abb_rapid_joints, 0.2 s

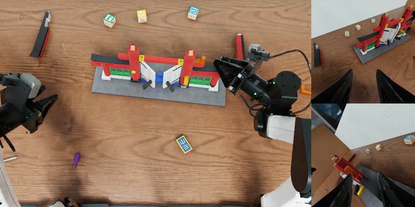R joints -4 103 34 65 -53 34, 409 -150 169, 67 74 -6, 56 -56 -61, 41. L joints 36 70 52 -46 56 59, 288 293 220, 70 -51 -50, -59 -81 0, 41. Camera 31 37 885, 33 -1 -94, 1 -100 1
T_ROB_R: MoveAbsJ [-4.4,103.2,33.9,65.1,-52.8,34.3], vmax, fine, tool0;
T_ROB_R: g_MoveTo 41.1;
T_ROB_L: MoveAbsJ [35.8,70.4,52.3,-45.8,56.4,58.6], vmax, fine, tool0;
T_ROB_L: g_MoveTo 40.9;

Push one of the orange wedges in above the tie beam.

T_ROB_R: MoveAbsJ [-7.2,105.3,37.9,59.0,-48.0,36.3], vmax, fine, tool0;
T_ROB_R: g_MoveTo 43.1;
T_ROB_L: g_MoveTo 40.7;
